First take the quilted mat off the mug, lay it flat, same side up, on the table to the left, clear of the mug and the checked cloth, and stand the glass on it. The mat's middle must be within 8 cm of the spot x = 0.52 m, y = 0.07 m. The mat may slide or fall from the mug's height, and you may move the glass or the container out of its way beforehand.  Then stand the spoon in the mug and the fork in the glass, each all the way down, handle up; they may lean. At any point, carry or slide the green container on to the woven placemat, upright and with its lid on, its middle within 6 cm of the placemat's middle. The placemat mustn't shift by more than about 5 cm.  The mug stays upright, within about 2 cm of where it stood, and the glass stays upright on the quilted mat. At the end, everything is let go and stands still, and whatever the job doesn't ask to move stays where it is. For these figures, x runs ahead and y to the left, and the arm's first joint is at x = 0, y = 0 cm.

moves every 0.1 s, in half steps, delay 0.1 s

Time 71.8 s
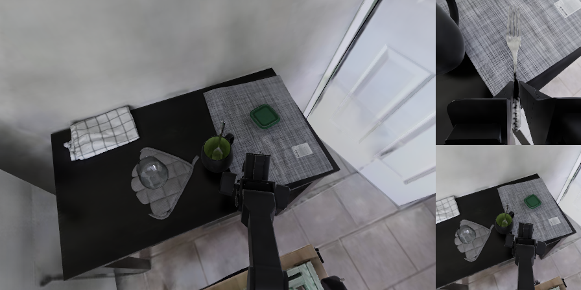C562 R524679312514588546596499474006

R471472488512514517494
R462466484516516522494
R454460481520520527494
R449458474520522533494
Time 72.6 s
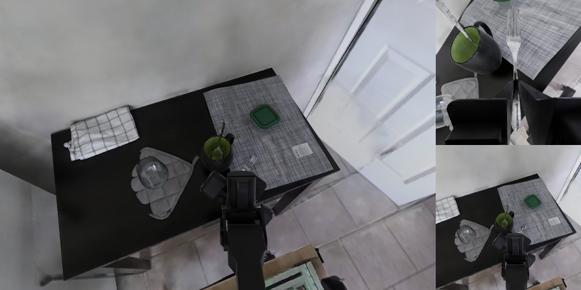C562 R509666304500578563581537455006

R449466459513518545494
R453472459511516546494
R457476460509514544494
R462478464507512540494
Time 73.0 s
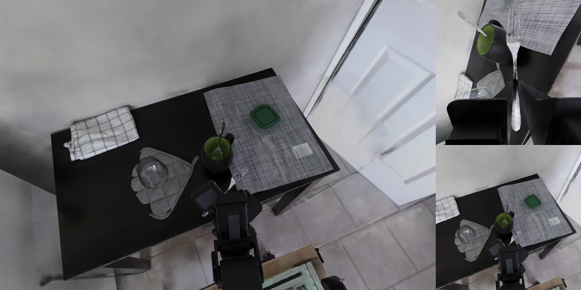C562 R498659296485567572555566450006

R467484468506508535494
R474488475503506530494
R482492481502504521494
R488494489502502514494
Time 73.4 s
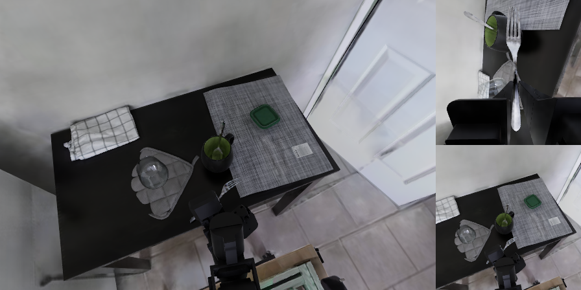C562 R492656290475560576535579449006

R496498495
hold
hold
hold
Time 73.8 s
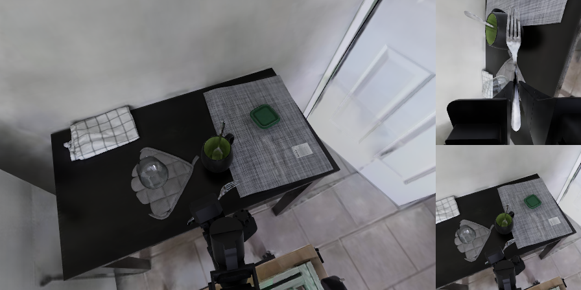C562 R491655289473558577531580450006

hold
R497498500
R494494505499502504494
R490488510496506512494
R485482516492508517494
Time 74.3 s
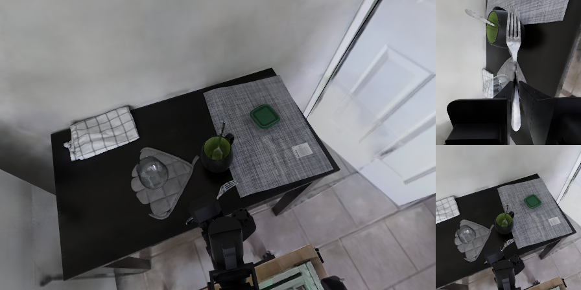C562 R490655289472558576530581449006

R478474519490510523494
R473470522490510527494
R468466529489512532494
R463464532486514535494
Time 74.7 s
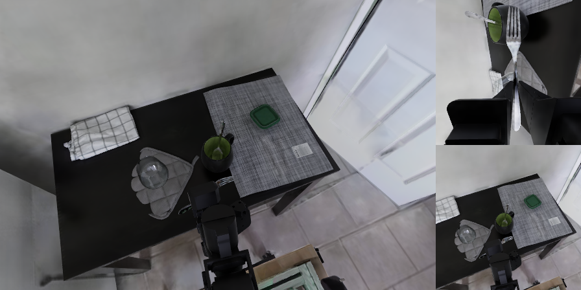C562 R486650294469558575513581443006

R459462534484514538494
R455462536481514541494
R451464538479516542494
R450466540477516543494
